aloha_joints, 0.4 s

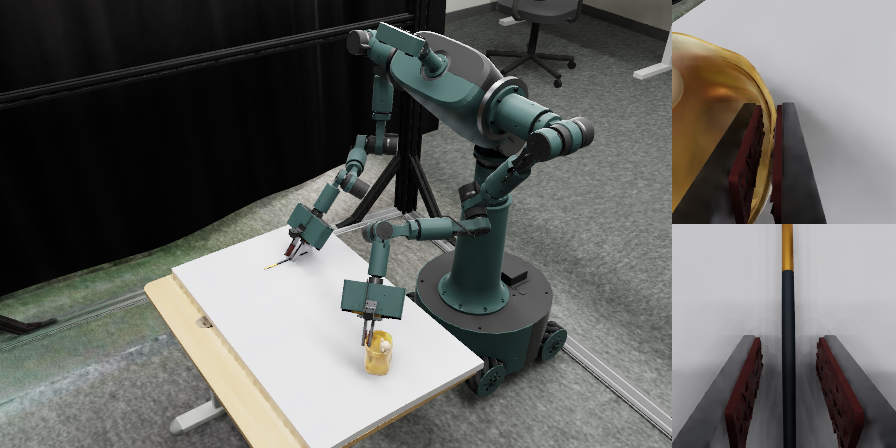R joints 150 -105 44 74 -30 -68 -128, 448 -156 15, 63 0 -77, 1 -100 1, 24. L joints -137 -124 109 -85 70 77 -64, 511 315 69, 50 46 -74, 68 -73 1, 5. Camera 1266 1301 1268, -46 -68 -56, -83 56 0
[-2.397, -2.171, 1.898, -1.480, 1.215, 1.341, -1.109, 0.06, 2.614, -1.827, 0.776, 1.288, -0.526, -1.185, -2.236, 0.28]

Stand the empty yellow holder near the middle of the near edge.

[-2.347, -2.150, 1.940, -1.631, 1.128, 1.323, -0.903, 0.00, 2.594, -1.863, 0.810, 1.345, -0.552, -1.230, -2.298, 0.28]
